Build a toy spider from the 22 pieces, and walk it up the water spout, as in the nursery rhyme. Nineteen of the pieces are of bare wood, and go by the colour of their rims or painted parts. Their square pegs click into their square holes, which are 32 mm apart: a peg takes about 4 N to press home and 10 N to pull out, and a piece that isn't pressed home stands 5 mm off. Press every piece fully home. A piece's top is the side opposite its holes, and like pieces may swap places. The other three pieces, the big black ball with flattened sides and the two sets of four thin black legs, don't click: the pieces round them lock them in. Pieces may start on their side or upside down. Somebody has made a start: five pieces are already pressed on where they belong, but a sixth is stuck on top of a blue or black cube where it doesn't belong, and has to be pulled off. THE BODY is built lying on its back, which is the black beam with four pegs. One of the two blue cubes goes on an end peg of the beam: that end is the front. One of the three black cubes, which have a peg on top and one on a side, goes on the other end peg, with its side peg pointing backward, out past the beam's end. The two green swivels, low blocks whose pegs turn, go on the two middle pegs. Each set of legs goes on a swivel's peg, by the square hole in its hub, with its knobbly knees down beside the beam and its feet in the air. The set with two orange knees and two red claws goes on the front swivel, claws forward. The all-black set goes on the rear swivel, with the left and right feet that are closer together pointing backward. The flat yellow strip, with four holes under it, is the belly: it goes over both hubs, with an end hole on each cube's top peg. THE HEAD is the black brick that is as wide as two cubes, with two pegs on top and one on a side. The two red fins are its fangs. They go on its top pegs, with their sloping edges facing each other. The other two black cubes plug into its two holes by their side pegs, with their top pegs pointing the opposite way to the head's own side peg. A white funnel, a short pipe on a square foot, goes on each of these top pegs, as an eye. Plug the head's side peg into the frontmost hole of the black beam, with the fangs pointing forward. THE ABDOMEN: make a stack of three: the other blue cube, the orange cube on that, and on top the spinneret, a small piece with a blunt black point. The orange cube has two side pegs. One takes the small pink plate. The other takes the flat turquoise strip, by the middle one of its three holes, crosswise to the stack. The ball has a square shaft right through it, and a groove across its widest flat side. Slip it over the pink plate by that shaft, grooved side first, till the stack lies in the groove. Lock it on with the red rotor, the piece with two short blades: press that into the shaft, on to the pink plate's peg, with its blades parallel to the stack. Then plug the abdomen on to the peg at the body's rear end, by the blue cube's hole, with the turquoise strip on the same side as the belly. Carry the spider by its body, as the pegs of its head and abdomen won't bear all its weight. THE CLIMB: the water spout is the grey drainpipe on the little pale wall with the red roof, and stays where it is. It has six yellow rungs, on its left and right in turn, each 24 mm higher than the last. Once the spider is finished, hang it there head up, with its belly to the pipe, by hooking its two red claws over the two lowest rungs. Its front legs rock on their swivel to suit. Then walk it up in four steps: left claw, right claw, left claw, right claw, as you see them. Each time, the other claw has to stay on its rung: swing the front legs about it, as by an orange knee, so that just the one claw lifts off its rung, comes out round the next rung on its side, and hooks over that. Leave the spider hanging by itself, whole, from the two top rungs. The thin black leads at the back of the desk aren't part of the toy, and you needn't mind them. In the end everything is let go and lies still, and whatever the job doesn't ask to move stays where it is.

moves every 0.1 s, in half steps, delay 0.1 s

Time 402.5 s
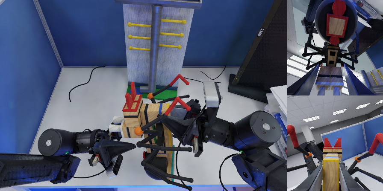C549 R509587317406476526517532593031 L498609313597478494515538591058

L520530483509510511500
L521528481502510510500
L523530483499510510500
L522528484498510511500
L514530483495512512500
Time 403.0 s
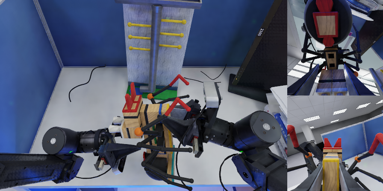C549 R509587316406476525517532593031 L501608313597478493513525596058

L509532484492512512500
L507530482491512511500
L507530482491512511500
L507530482491512511500
L507530482492512512500
L505526485494510510500
